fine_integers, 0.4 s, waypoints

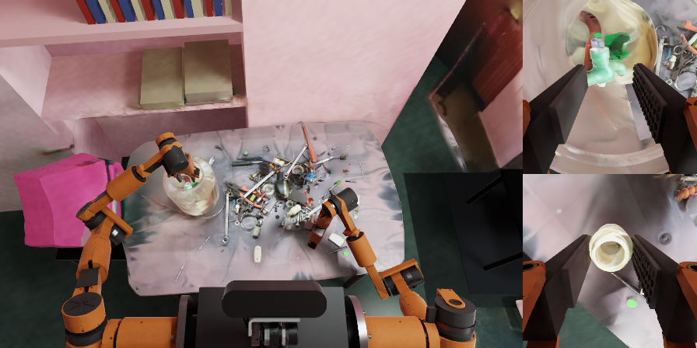R 351 -184 86, -1 -1 -100, 86 -51 0, 33. L 525 277 260, 11 1 -99, -1 -100 -1, 39. Camera -29 22 1453, 43 0 -90, 0 -100 0
35146,-18385,8625,27236,15562,-150,3323,52465,27659,25983,-31273,228,-1779,3911

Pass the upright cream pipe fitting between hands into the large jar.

35117,-18405,9176,27281,15638,-11,20,52427,27597,26639,-31274,231,-1781,4138
